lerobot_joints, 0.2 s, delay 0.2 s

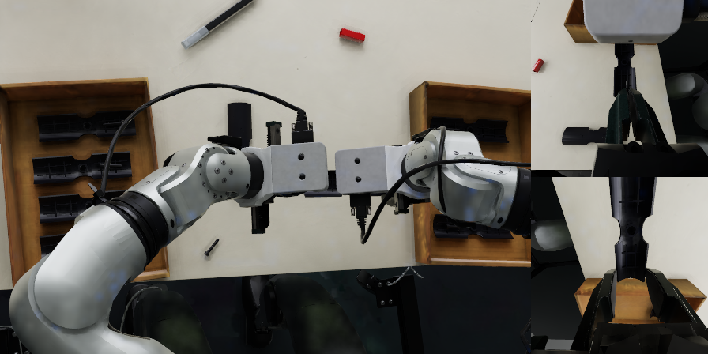R joints -109 -47 98 -14 56 67 42, 255 -96 92, -1 -1 -100, 100 1 -1, 32. L joints -94 69 -101 -14 -71 2 -31, 253 13 112, 1 -80 -60, -100 -2 1, 2. Camera 161 223 847, 13 -21 -97, -2 -98 21
{"right_j1.pos": -108.6, "right_j2.pos": -46.8, "right_j3.pos": 98.2, "right_j4.pos": -13.6, "right_j5.pos": 55.8, "right_j6.pos": 67.1, "right_j7.pos": 42.0, "right_grip.pos": 39, "left_j1.pos": -93.8, "left_j2.pos": 69.5, "left_j3.pos": -101.3, "left_j4.pos": -14.0, "left_j5.pos": -71.0, "left_j6.pos": 1.9, "left_j7.pos": -31.1, "left_grip.pos": 3}

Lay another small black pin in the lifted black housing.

{"right_j1.pos": -108.6, "right_j2.pos": -46.8, "right_j3.pos": 98.2, "right_j4.pos": -13.6, "right_j5.pos": 55.8, "right_j6.pos": 67.1, "right_j7.pos": 42.0, "right_grip.pos": 26, "left_j1.pos": -94.1, "left_j2.pos": 69.3, "left_j3.pos": -100.4, "left_j4.pos": -13.8, "left_j5.pos": -71.2, "left_j6.pos": 1.9, "left_j7.pos": -31.3, "left_grip.pos": 0}
